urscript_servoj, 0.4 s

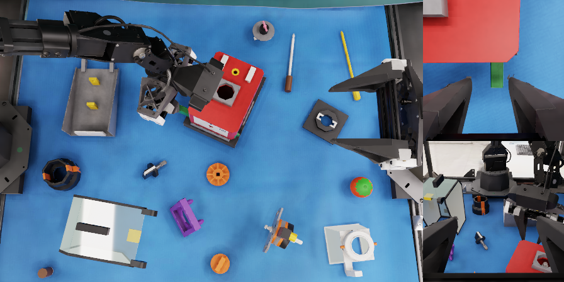R joints 1 -54 70 -1 -16 -1, 2 -181 292, 1 100 -1, 100 -1 3, 68. L joints 16 13 21 -19 44 53, 94 61 70, -10 -24 -96, -92 40 0, 30. Camera -153 3 790, 22 -1 -97, 1 -100 1
servoj([0.0101, -0.9468, 1.2243, -0.0246, -0.2712, -0.0248]) # right
rq_move(0) # right
servoj([0.2714, 0.2258, 0.3616, -0.3276, 0.7602, 0.9234]) # left
rq_move(142) # left

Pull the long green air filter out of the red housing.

servoj([0.2605, 0.2622, 0.3798, -0.3457, 0.7201, 0.9512]) # left
rq_move(143) # left
